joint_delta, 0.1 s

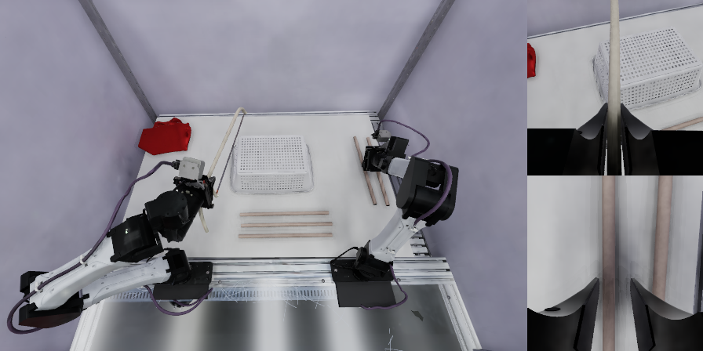R joints -21 108 57 4 -14 -16, 426 -426 31, 71 0 -70, 1 -100 1, 30. L joints -63 36 49 -27 -46 -10, 202 167 316, 94 -28 -18, -28 -96 0, 10. Camera -114 14 860, 51 1 -86, -1 -100 -2

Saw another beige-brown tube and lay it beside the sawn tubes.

R501520473532501500500 L500500500500500500490
